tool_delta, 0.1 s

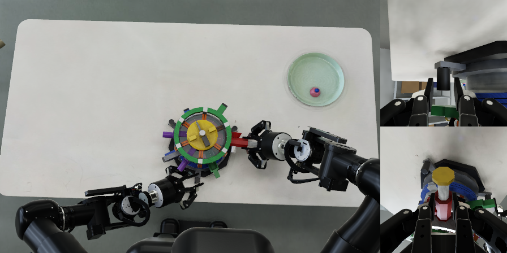R 167 1220 213, -46 86 21, -12 17 -98, 27. L 22 1310 112, 75 58 32, -39 0 92, 30. Camera 1358, 0 98 21, 100 0 0

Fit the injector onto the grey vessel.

R499504499515499492473 L500500500500500500501
